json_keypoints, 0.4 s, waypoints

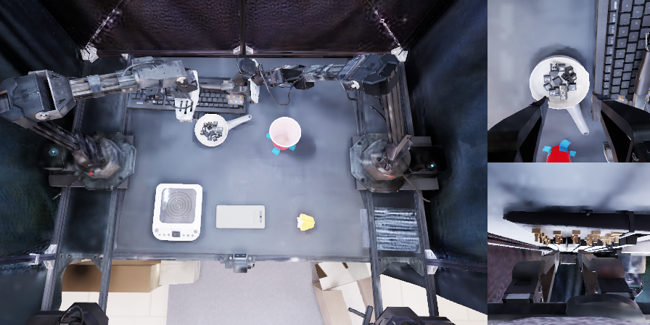R 273 46 42, 4 89 -46, -100 3 -2, 23. L 135 150 144, 0 2 -100, 100 -5 0, 47. Camera -254 -15 1004, 25 1 -97, 1 -100 -1
{"right": {"points": [268.2, -61.0, 97.0, 294.3, 45.0, 42.6, 251.3, 46.4, 41.8]}, "left": {"points": [135.1, 147.6, 264.1, 168.5, 148.2, 144.0, 101.7, 151.6, 144.1]}}

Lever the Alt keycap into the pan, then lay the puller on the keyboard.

{"right": {"points": [268.1, -60.5, 97.3, 304.6, 45.0, 43.1, 240.8, 47.2, 41.9]}, "left": {"points": [134.9, 147.4, 264.0, 168.7, 147.9, 144.0, 101.1, 151.4, 144.1]}}
